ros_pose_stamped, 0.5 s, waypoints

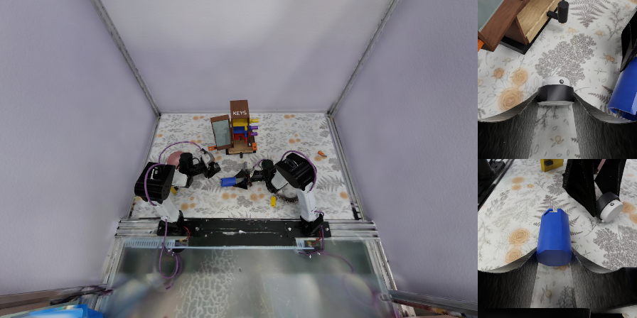R 238 42 33, -5 99 -9, 100 5 -3, 46. L 325 146 33, 49 -81 -32, -86 -52 -1, 46. Camera -173 -1 957, 51 2 -86, 1 -100 -2
right_pose: {position: {x: 0.2378, y: 0.0417, z: 0.0330}, orientation: {x: -0.516, y: -0.529, z: -0.457, w: 0.495}}
right_gripper: {position: 0.0459}
left_pose: {position: {x: 0.3248, y: 0.1455, z: 0.0331}, orientation: {x: 0.707, y: -0.402, z: 0.509, w: 0.283}}
left_gripper: {position: 0.0460}

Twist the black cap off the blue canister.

right_pose: {position: {x: 0.2398, y: 0.0445, z: 0.0330}, orientation: {x: -0.511, y: -0.533, z: -0.462, w: 0.491}}
right_gripper: {position: 0.0630}
left_pose: {position: {x: 0.3215, y: 0.1495, z: 0.0236}, orientation: {x: 0.722, y: -0.387, z: 0.503, w: 0.276}}
left_gripper: {position: 0.0635}
